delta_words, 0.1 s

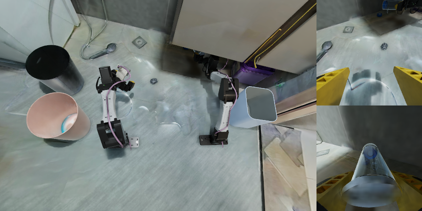R 423 936 803, -28 21 94, 96 0 28, 74. L -122 844 487, 44 62 65, 82 3 -58, 93. Camera 1045, 9 93 35, 100 -10 0

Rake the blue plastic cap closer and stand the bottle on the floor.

R right 8 up 6 away 21 tipaway 2 cw 4 tipleft 1 close 24 L left 6 down 4 near 3 tipnear 3 ccw 2 open 1
